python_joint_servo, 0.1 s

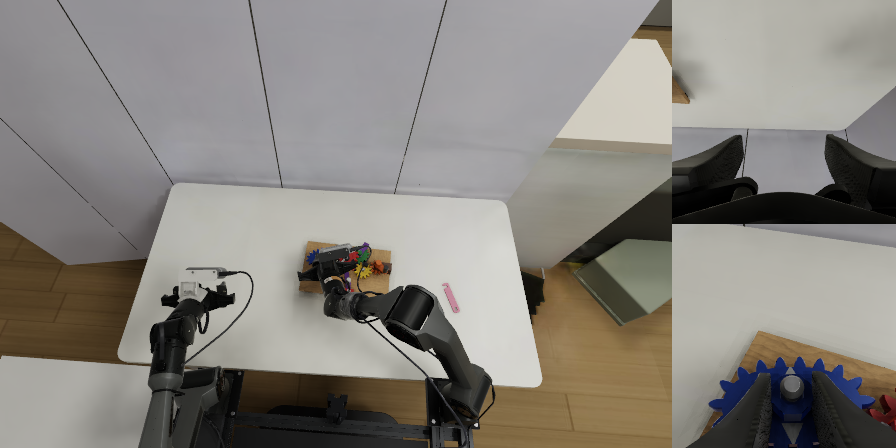R joints 62 127 -63 64 -42 -35, 367 48 75, 83 23 -50, 27 -96 0, 22. L joints 12 42 -24 -8 34 12, 220 325 190, 69 4 -72, -6 100 1, 71. Camera -95 6 1091, 49 0 -87, 3 -100 1
right.servo_j([1.085, 2.210, -1.107, 1.125, -0.736, -0.608])
right.gripper.move(0.022)
left.servo_j([0.209, 0.729, -0.423, -0.134, 0.587, 0.203])
left.gripper.move(0.071)

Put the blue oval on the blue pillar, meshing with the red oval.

right.servo_j([1.087, 2.212, -1.104, 1.122, -0.738, -0.602])
right.gripper.move(0.033)
left.gripper.move(0.072)
